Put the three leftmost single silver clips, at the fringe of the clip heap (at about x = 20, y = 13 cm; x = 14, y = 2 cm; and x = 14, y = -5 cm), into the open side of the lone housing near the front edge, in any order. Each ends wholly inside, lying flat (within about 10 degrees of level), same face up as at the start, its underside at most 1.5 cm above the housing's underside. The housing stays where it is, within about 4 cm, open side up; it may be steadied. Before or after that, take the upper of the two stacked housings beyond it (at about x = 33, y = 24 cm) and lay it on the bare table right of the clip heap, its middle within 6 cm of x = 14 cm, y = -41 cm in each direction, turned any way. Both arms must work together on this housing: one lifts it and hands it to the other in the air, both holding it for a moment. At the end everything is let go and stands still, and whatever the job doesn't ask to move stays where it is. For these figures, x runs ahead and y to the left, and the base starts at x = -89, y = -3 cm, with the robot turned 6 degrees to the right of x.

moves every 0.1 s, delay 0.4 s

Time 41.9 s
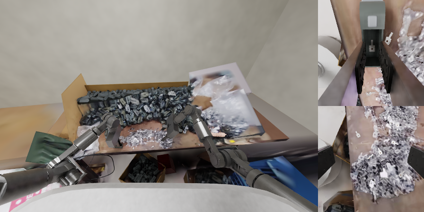C539 R509685380451587502503499600094e572624305 L419706371501600500505500600015e386635301 E500539

L500500500500500500522
L500501500500500500507
hold
hold
hold
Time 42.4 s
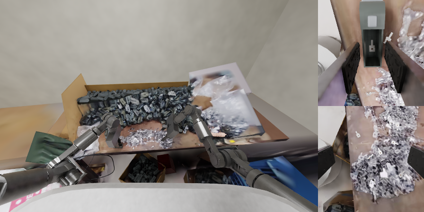C539 R509685380451587502503499600094e572624305 L419706371501600500505500600033e386635301 E500539

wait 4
L500502499
L501505499
L502506500
L502506500
L501506500
L501504500
L500502500500500500481
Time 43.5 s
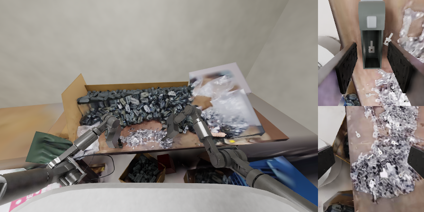C539 R509685380451587502503499600094e572624305 L419708372501600500505500600037e386635301 E500539

L500500500500500500481
L500500500500500500492
L500500500500500500494
L500500500500500500494
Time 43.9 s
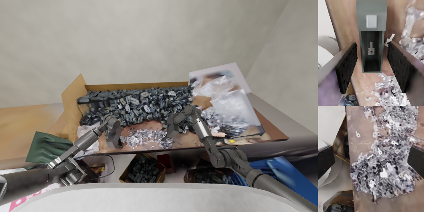C539 R509685380451587502503499600094e572624305 L419709372501600500505500600026e387635301 E500539

L500500499500500500494
L500500498500500500504
L500500496
L500500496
L500500497
L500500497
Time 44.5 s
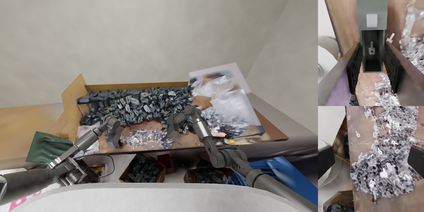C539 R509685380451587502503499600094e572624305 L419709372501600500505500600024e387636301 E500539

L500500496
L500500496
L500500496
L500500497
